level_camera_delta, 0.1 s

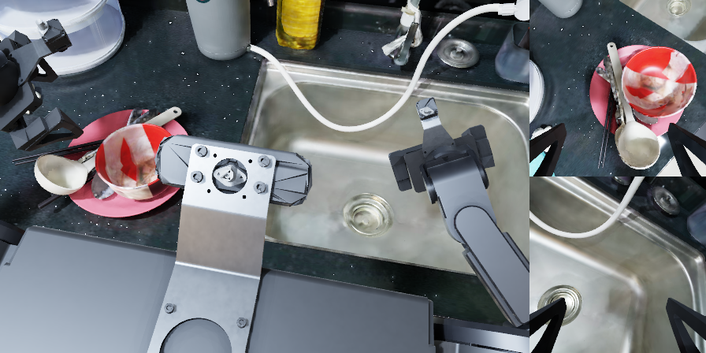R 286 627 454, 17 62 77, 91 -39 11, 99. L -282 478 424, 37 85 38, 49 18 -86, 99. Camera 660, 0 84 54, 100 0 0

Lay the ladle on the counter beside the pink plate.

R500500500500500500501 L478513497485508509499
